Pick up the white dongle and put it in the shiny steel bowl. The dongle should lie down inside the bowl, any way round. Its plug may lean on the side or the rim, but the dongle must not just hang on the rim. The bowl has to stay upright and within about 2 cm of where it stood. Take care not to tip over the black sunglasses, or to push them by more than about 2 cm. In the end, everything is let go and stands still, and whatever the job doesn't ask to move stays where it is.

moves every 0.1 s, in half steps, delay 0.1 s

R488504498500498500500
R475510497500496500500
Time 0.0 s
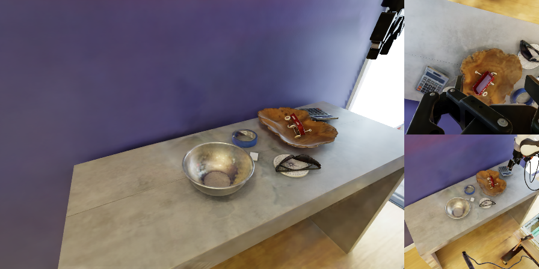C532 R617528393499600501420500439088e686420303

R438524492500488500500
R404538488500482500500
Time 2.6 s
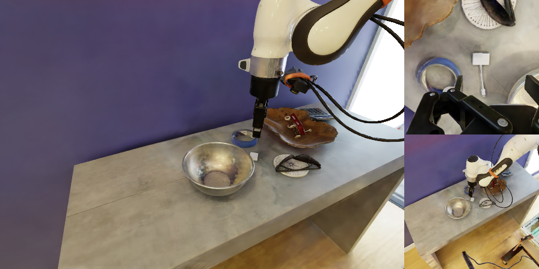C532 R540577383500600499468499405088e632444350

hold
hold
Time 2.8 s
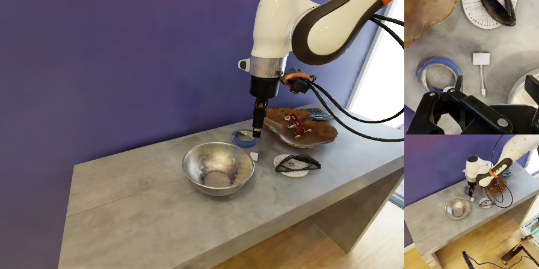C532 R540577383500600499468499405088e632444350

hold
R499514504500502500473
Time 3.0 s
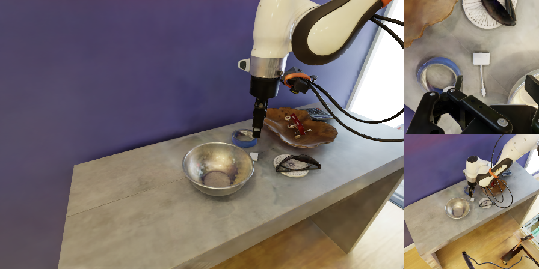C532 R540577383500600500468500405088e632444350

R497526508500500500473
R497556510500500500477
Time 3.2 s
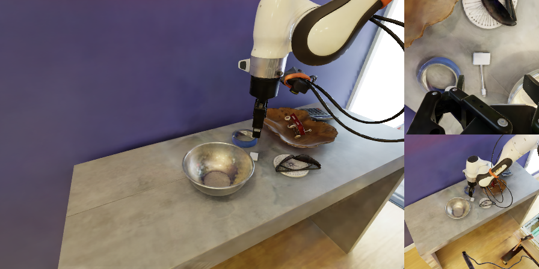C532 R540577383500600500468500405079e632445350

R498580512500500500487
R497598508
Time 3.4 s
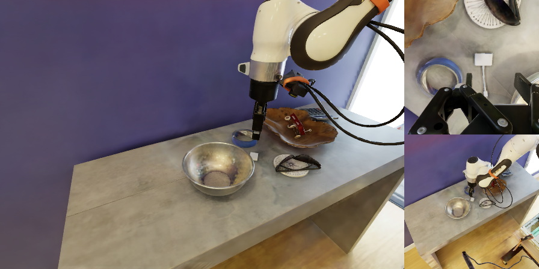C532 R540581384500600500468500405063e630446351

R499606506
R498594502
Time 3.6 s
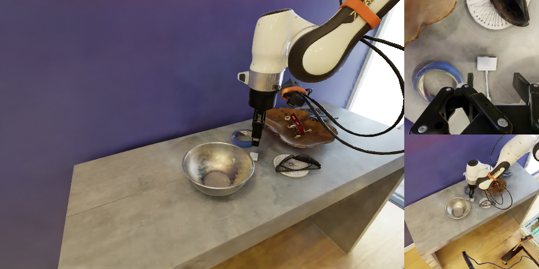C532 R541588385500600500469500405061e628450353

R496582501
R496556499
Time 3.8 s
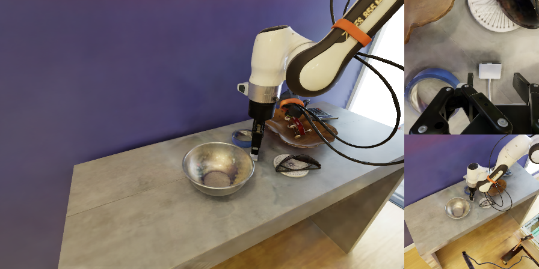C532 R542596385500600500470500405061e625454354

R496536499
R496516499
